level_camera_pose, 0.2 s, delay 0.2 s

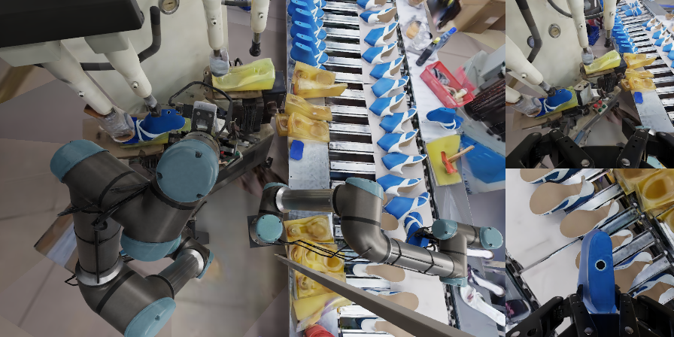R 856 1121 0, -4 100 0, -84 -3 55, 51. L -87 561 241, -6 85 52, 98 14 -12, 87. Camera 1347, 5 96 28, 100 -5 0
R714780250496600500416497555051 L478640310494585552598514488087

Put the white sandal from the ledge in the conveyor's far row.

R742795228500600500404500527012
